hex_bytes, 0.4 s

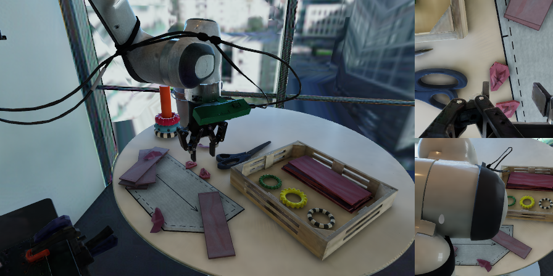R -14 385 611, -1 100 -1, -88 -1 -47, 54. Camera 463, 0 47 88, 100 1 0

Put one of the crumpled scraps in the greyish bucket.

7FF8029698078037DC648
